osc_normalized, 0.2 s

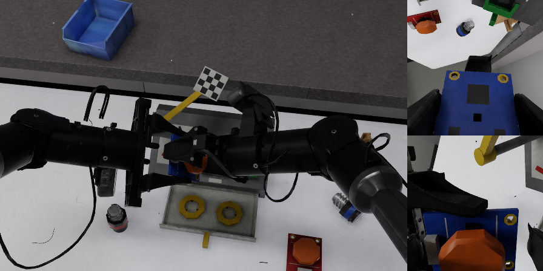R 368 35 197, 11 86 -50, 34 -51 -79, 89. L 366 47 193, 26 -87 -42, 93 10 35, 60. Camera 18 -46 758, 57 10 -81, 18 -98 0

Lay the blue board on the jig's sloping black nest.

[0.000, 0.001, -0.001, 0.000, 0.000, 0.000, -0.81, 0.000, 0.000, 0.000, 0.000, 0.000, 0.000, 0.61]
